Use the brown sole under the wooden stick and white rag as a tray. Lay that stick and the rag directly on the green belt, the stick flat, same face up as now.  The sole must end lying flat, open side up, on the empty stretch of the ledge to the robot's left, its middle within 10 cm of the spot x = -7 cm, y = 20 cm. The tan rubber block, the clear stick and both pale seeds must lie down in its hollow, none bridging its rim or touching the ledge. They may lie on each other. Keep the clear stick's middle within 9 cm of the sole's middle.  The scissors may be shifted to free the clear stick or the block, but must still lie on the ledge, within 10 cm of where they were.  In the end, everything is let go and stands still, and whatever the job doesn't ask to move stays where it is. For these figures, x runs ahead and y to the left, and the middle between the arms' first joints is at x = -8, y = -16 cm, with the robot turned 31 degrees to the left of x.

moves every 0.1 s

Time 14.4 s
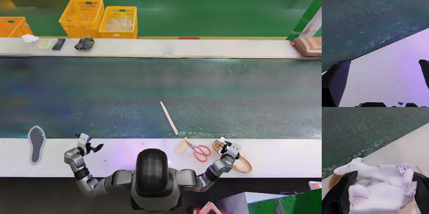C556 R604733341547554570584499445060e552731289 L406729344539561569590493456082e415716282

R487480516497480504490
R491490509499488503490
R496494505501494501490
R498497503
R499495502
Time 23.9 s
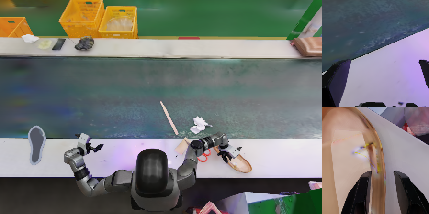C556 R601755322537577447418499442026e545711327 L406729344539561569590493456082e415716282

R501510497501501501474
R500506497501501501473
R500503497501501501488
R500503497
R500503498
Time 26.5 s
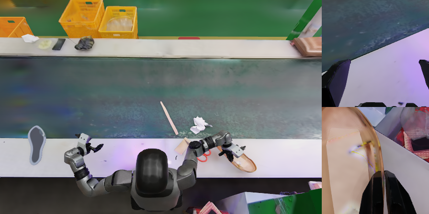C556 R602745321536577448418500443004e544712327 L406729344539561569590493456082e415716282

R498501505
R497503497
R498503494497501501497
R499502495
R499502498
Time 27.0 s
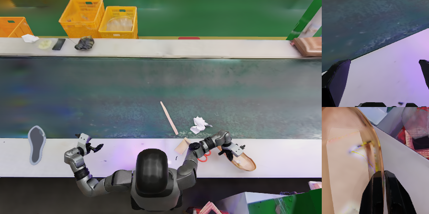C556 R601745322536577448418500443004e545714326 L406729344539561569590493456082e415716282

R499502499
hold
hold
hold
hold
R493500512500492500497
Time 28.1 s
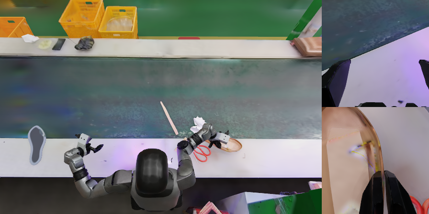C556 R589747343555578470453499412004e530715329 L406729344539562569590493456082e414714280

R465496558499460499497 L494497503500502504500
R462495562501459499497 L486497502497503509500
R458494559501459499497 L479497501495505514500
R454494555501458499497 L476498501494505516500e491472504
R447495547501457500497 L474498501494505517500e492471505
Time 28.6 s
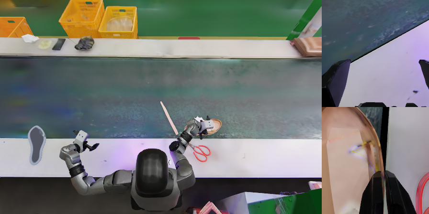C556 R572747368562578507514498401004e520716329 L399727345532571563586506450082e412707283

R445495540502458500497 L475498502495505516500
R441496531501458500497 L475497503497504516500
R438495526502458500497 L474497502496503517500
R433495519502457501497 L474497501496503517500
R430494513502457501497 L473497501496502517500
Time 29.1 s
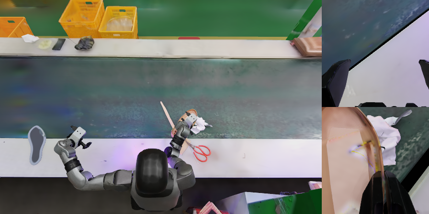C556 R548748380545579542569499428004e513721324 L389725347517579559579524444082e410699287

R425494506501457501497 L476498500497502515500e500482506
R421494500501457501497 L479499500498501513500e500484504
R446495499501471501497 L488499500499500507500
R472495500502486501497 L495499501
R490496502502496501497 L497498501
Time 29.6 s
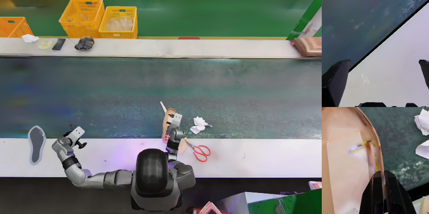C556 R526746382524578558593499463004e510724319 L383725347507583555574533441082e410695289

R495498501 L498497501
R495499501 L498497501
R496499501 L498496501
R497499501 L499496502
R498499501 L499498501
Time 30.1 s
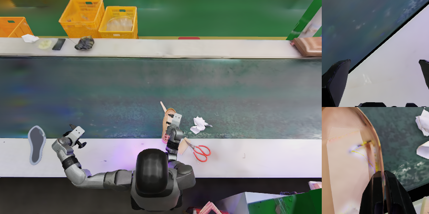C556 R526746382523578558593499464004e510724319 L383725348507583556574534442082e410695289

hold
hold
hold
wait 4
R493500500500494500497
R486500501500487500497
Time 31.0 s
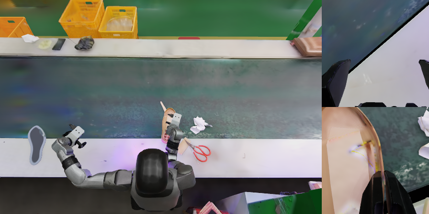C556 R524746383520578560595501468004e511724319 L383724348506582556574534442082e410695289

R482501500499483500497
R486502499499484500497
R484503498499484500497
R481503498499483500497
R472503498498476501497
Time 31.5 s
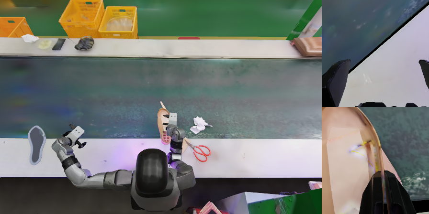C556 R517745384505577564600501492004e519725320 L383724348506582556574534442082e410695289

R468503498498471501497
R458505494498464501497
R450504491498461501497
R441502484499460501497
R435502478499461501497e512482514
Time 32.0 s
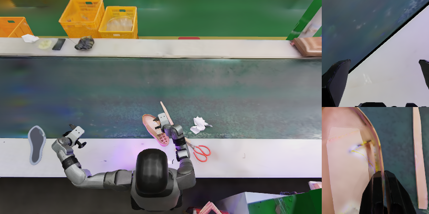C556 R495745382470577556589500547004e528721325 L383724348506582556574534442082e410695289

R432502471498466501497e499485512
R435502468498471501497
R435502463498476502497
R439500464499480501497
R441499466500483501497
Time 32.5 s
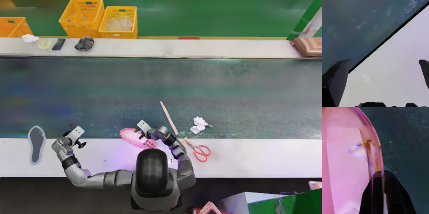C556 R464745367449578537559501580004e521717328 L383724348506582556574534442082e410695289

R443499468500485501497
R444500469500486501497
R444500469500486500497
R445500471500487500497
R448502472499488500497
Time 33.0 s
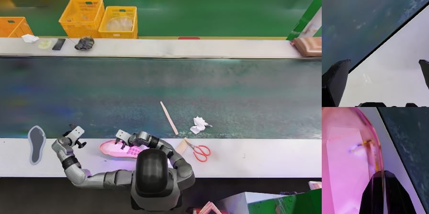C556 R435744350441578522535500594004e504711326 L383724348506582556574534442082e410695289

R462512482498492501497
R477520492498496501497
R491523501
R497521503
R499515504
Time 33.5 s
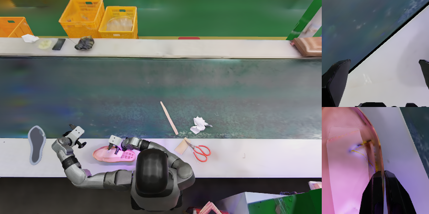C556 R427752346439578517528500596004e495707322 L383724348506582556574534442082e410695289

R500512503
R500509502
R500509501
R500506500498502501519
R500503500498502501519
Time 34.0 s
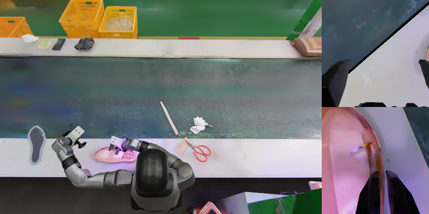C556 R426755346439577517528500596014e495708321 L383724348506582556574534442082e410695289

R501502500498502500513
R502502500
R502502500
R502502501
R501502501
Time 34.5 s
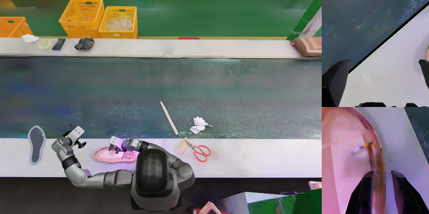C556 R426755346439577517528501596021e495708320 L383724348506582556574534442082e410695289

hold
hold
hold
hold
R500486500
R501472500
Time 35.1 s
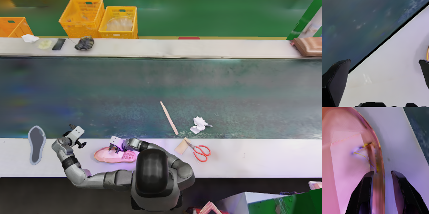C556 R427753346439577517529502596021e496709321 L383724348506582556574534442082e410695289

R510465505500501501500
R520468511500504502500
R536478521500507504500
R546487526500509504500
R554491532502510505500
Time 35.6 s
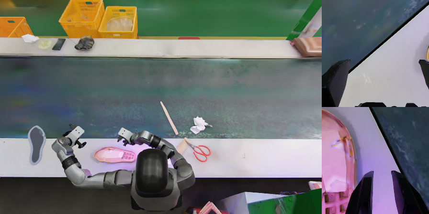C556 R442745356440576525540502591021e509712327 L383724348506582556574534442082e410695289

R554490532503510506500
R555490534503511506500
R555490535503511506500
R557491531502512506500
R560491528503513506500
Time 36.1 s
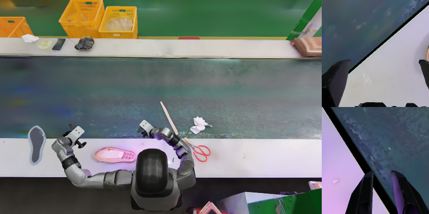C556 R471745371443571540558501581021e531718327 L383724348506582556574534442082e410695289

R562492518503513505500
R564492511503513505500
R564493497502513504500
R564493489503513503500
R560494477502513502500
